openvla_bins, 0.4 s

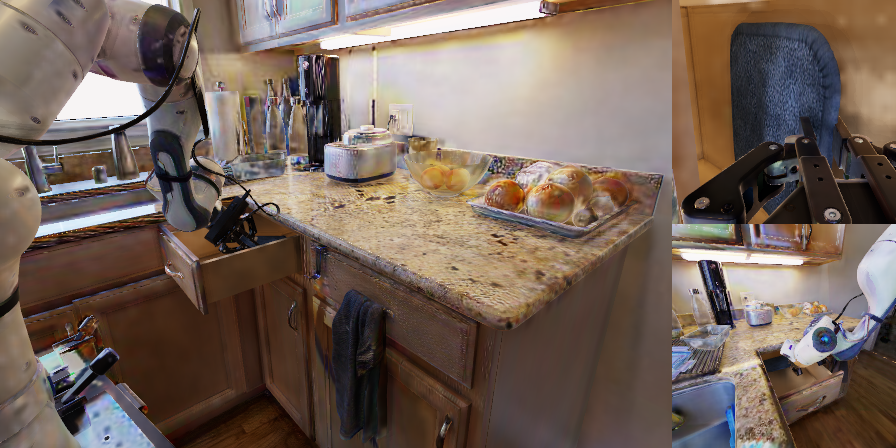R -235 68 1099, 56 56 61, -56 80 -22, 18. Camera 316, -3 -94 -34

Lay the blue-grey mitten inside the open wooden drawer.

124 128 124 125 127 131 132
